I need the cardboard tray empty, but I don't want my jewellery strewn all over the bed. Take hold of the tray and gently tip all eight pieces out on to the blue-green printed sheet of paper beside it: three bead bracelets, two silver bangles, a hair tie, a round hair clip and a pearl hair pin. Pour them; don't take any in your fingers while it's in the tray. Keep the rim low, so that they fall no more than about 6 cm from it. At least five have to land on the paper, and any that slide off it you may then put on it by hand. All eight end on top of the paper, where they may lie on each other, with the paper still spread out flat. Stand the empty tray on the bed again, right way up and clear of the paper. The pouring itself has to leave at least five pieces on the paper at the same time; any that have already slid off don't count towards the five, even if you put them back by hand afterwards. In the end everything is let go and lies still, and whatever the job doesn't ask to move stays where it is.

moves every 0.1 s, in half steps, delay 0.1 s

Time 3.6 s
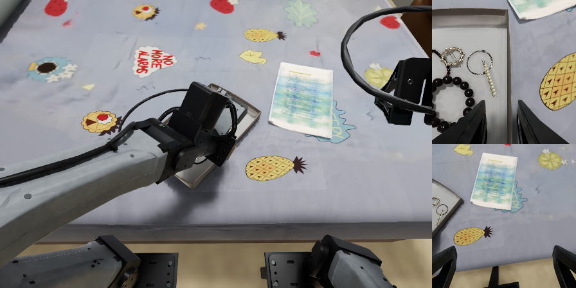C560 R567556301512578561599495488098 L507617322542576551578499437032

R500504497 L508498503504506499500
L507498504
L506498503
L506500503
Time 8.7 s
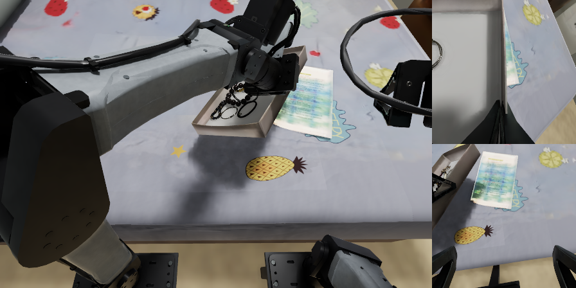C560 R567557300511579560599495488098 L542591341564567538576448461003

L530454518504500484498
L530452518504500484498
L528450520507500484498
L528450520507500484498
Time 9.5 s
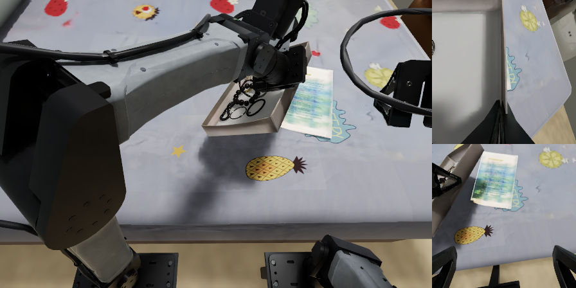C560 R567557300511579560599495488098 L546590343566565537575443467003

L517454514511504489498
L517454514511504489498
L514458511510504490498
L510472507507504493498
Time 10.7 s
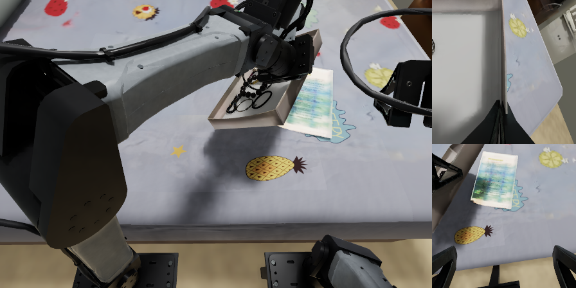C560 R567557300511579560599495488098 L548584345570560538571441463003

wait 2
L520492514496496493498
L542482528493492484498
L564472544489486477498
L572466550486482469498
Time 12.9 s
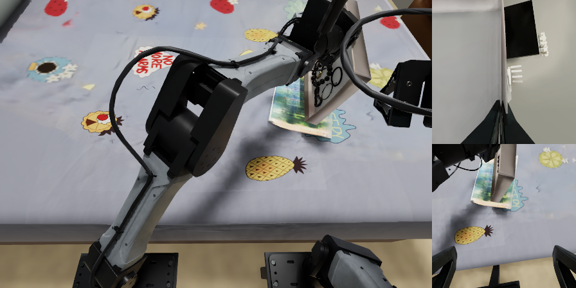C560 R567557300511579560599495488098 L584578374583512555519402493003

L503486511497492455498
L493500507494496458498
L489510506492498460498
L477508506492500460498
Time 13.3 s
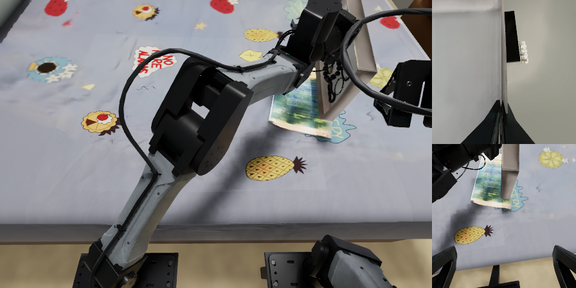C560 R567557300511579560599495488098 L584577375582498557501400494003

L467500504493500459498
L458496503494500458498
L445494507494500458498
L439492510496500459498
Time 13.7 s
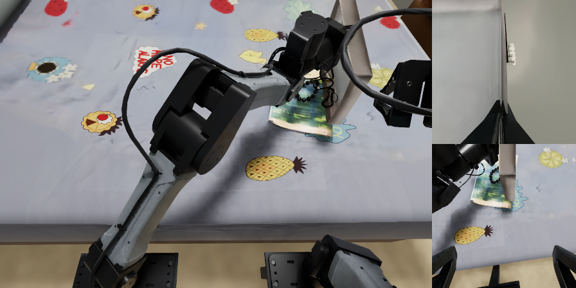C560 R567557300511579560599495488098 L581578375581488557488401497003

L439492507496502459498
L439494504496502459498
L441500503496502459498
L442508501494500460498
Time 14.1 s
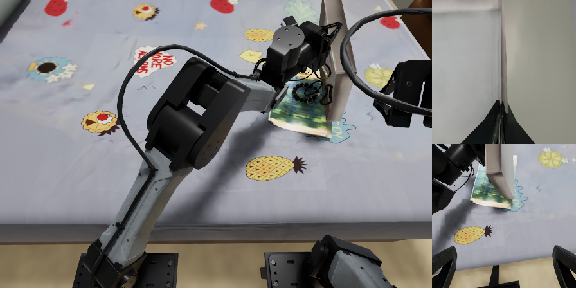C560 R567557300511579560599495488098 L571577377576473559469405497003

L442520504492498460498
L441526503490494462498
L441528503489492463498
L441528503489488463498
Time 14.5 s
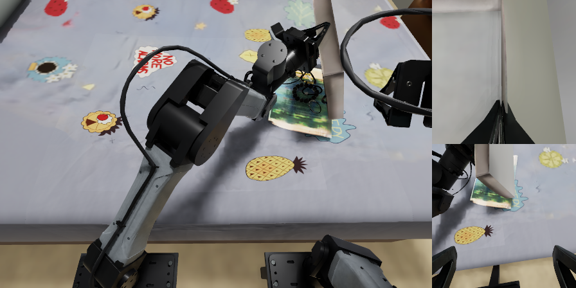C560 R567557300511579560599495488098 L565578376570462560454411496003

L443526503490488465498
L453524504490490473498
L460532503489492477498
L466536503487492482498
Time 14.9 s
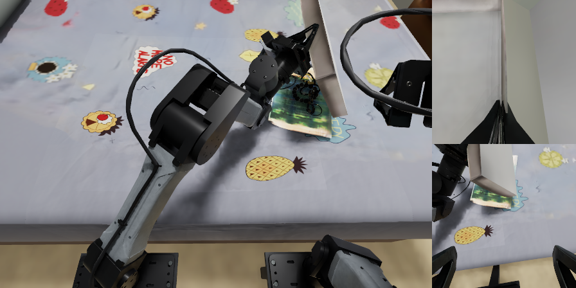C560 R567557300511579560599495488098 L559577375562453563444417494003

L469542503486492483498
L476546504484494487498
L483550503484496490498
L490552501484498493498
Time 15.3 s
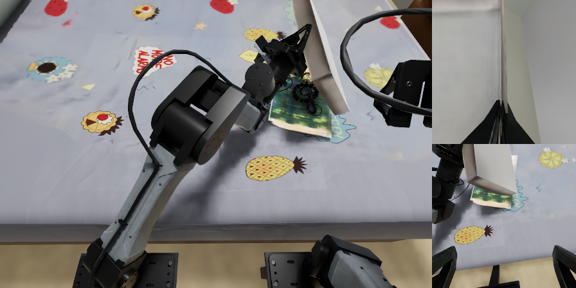C560 R567557300511579560599495488098 L555578375556449565439421491003

L493554501483500494498
L494556503483500497498
L497552503484502499498
L499546501484502499498
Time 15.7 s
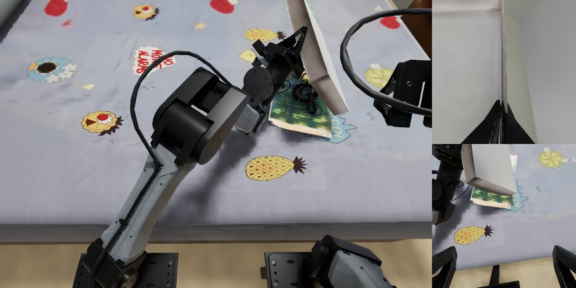C560 R567557300511579560599495488098 L554579376554449567437423491003

L500544503487502499498
L500542503487502499498
L501540501487502499498
L501538501487502499498
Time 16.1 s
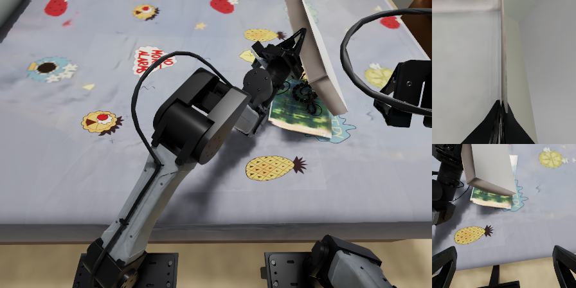C560 R567557300511579560599495488098 L553581376553449568437423492003

L501534501489502500498
L503526500492502500498
L504514499
L503504497
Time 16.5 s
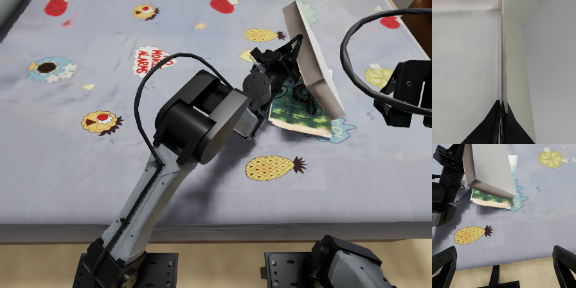C560 R567557300511579560599495488098 L553585376553452570437423496003

hold
hold
hold
L500496500
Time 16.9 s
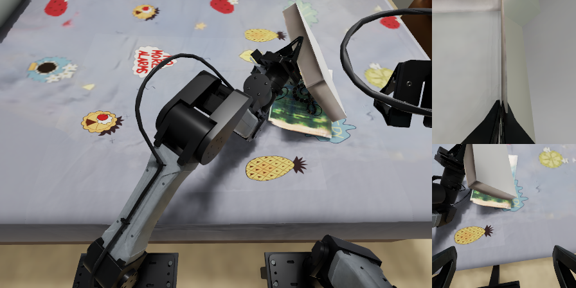C560 R567557300511579560599495488098 L554585376554453570436423497003

L499496501
L499496501
L500496500
hold
L499496501
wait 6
L511482506500504508498
L521466510500510517498
L540444511503516528498
L557410509508522537498
L559388506513524541498
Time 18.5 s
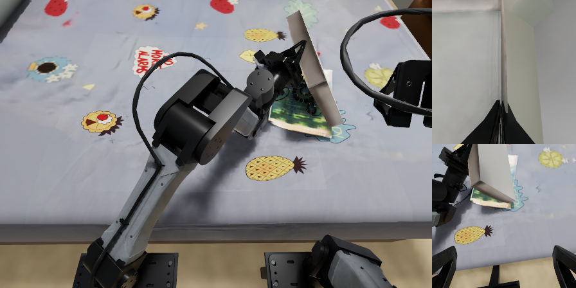C560 R567557300511579560599495488098 L558588377561462569444417504003

L557390503514522545498
L551412497513518550498
L547438493510514555498
L541460490510512558498
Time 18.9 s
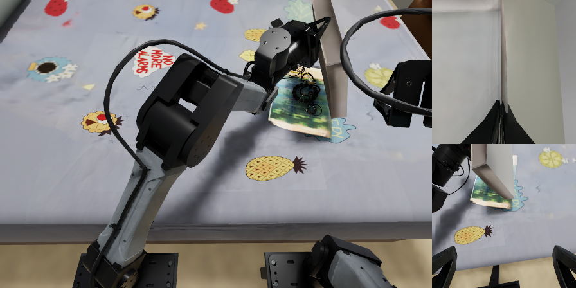C560 R567557300511579560599495488098 L567574377575473561462408505003

L535466484511510559498
L528468477513510558498
L521466473517512557498
L516462467518514555498
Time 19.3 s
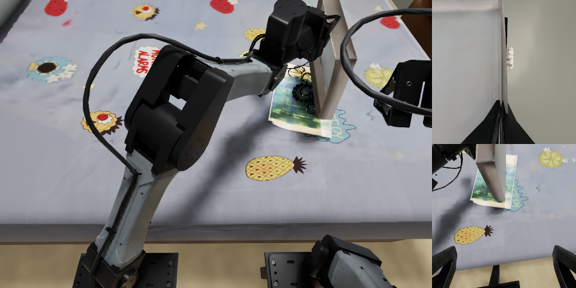C560 R567557300511579560599495488098 L571574377582498557493400506003

L513460462520516554498
L506464455520516554498
L500468449521518552498
L492474446521520552498
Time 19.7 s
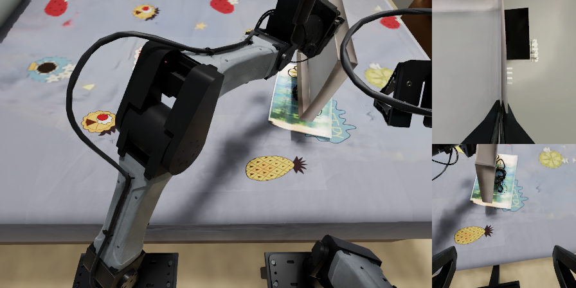C560 R567557300511579560599495488098 L572575373583518552520402501003

L487476445523520551498
L477482443523520551498
L472486441524522550498
L463488438527522550498
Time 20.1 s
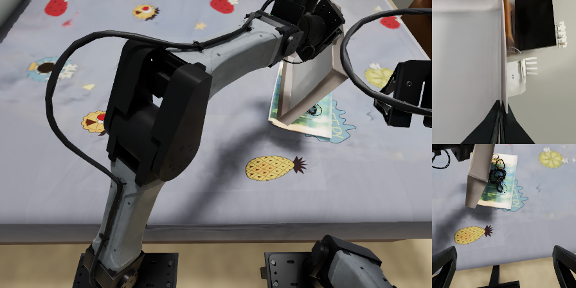C560 R567557300511579560599495488098 L569578366581537546544411494003

L456492439528522548498
L445504436527522550498
L438522435527522552498
L434534436525520551498
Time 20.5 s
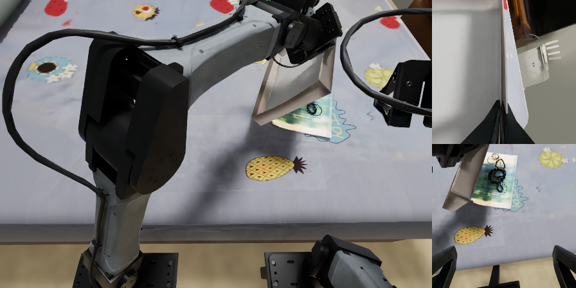C560 R567557300511579560599495488098 L563579359576548543560422482003

L432538441525520548498
L446524455523518537498
L446518457524518533498
L442516459525518531498
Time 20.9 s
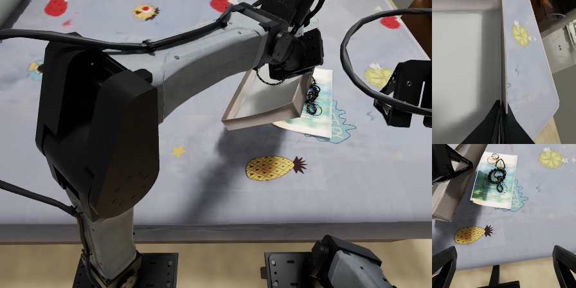C560 R567557300511579560599495488098 L553587350567562541574439470003

L439516459524516530498
L436514462525516528498
L432516466527516530498
L429522466527516530498
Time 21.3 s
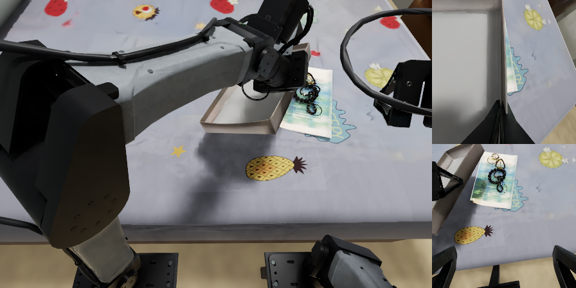C560 R567557300511579560599495488098 L544593343561568540579451462003

L431524470528516528498
L429526474527516527498
L428526479528514525498
L449508494524510516498
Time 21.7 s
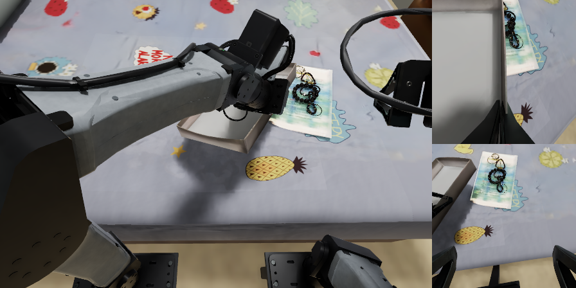C560 R567557300511579560599495488098 L534601335554574540581466453003

L449510497524510516498
L446514497525512514498
L432528489525512520498
L449516494521510516498
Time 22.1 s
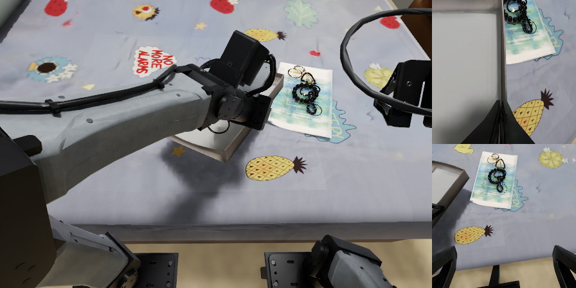C560 R567557300511579560599495488098 L523608330549576543581478446003

L453514499523510514498
L453518499524512513498
L438532491524512516498
L452520497520510511498
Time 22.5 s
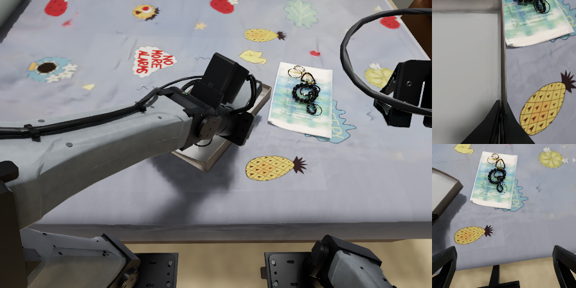C560 R567557300511579560599495488098 L516613327546576545580486442003

L460522503520510509498
L467522507521510507498
L463530503518510507498
L467526501516510507498
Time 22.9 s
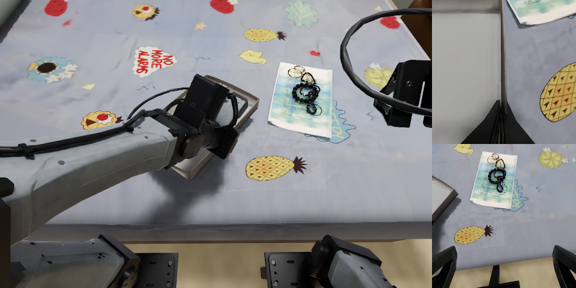C560 R567557300511579560599495488098 L507622325543577547579494439003

L480508508516508504498
L491502511516508501498
L500502511514506500498
L500508511513504499498
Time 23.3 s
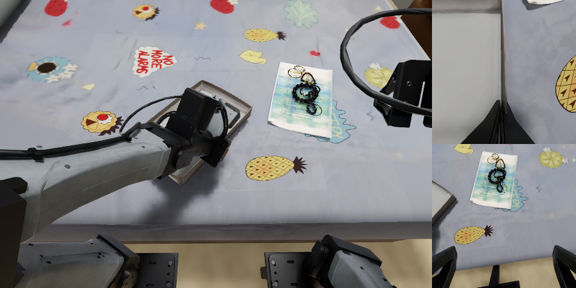C560 R567557300511579560599495488098 L504625324542577548578497437003

L499510510508504500498
L499514510507504499498
L499516510
L499522507
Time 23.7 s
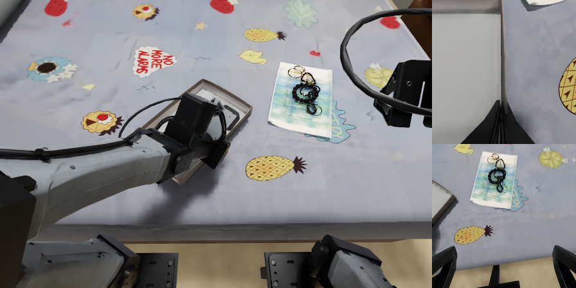C560 R567557300511579560599495488098 L504627325543575550577498437003

L500520506
L500512506
L500506506
L500502506
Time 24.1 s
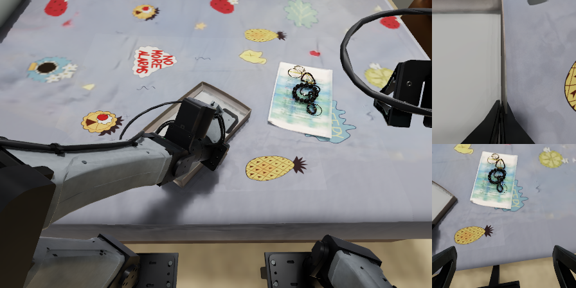C560 R567557300511579560599495488098 L504629325543575551577498437003

L500504506
L499504504
L499504504
L499504501
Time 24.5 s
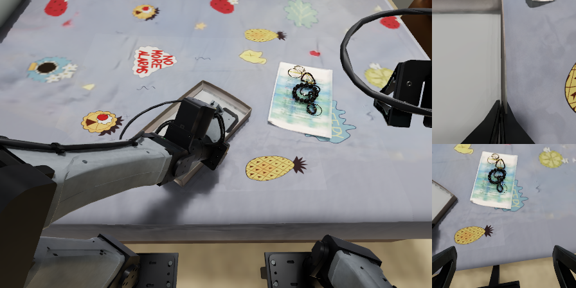C560 R567557300511579560599495488098 L504629325543574551577499436003

hold
hold
hold
hold
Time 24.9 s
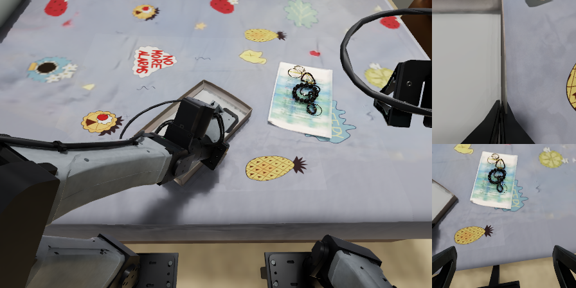C560 R567557300511579560599495488098 L504629325544574551576499435003

hold
L499506501
L499510501
L500508500499498501514
L500504500500498500513
L499502499500498500511
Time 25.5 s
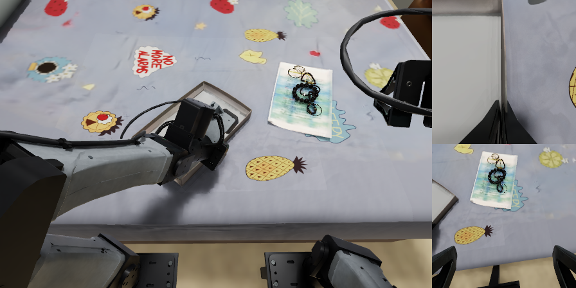C560 R567557300511579560599495488098 L504630326544574551576500435010

L499504496
L497506494
L497506494
L492470489493498504514
